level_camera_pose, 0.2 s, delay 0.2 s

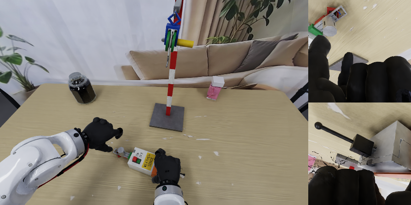R 37 585 192, -28 89 36, -33 26 -91, 75, tips -18 -83 212, 1 -189 207, -4 -128 129, 4 -129 100, 23 -132 101. L -166 501 254, 26 96 -8, 34 -1 94, 35, tips -19 137 197, -6 175 189, -21 139 96, -6 135 87, 10 128 81. Camera 621, -1 74 68, 100 1 0
R509646298472589536467526409075t500500500i500500500m500500500r500500500l500500500 L458625313526596492534499594035t500500500i500500500m500500500r500500500l500500500

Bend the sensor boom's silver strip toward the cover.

R509646298472589536467526409032 L456625314528596491534499594034
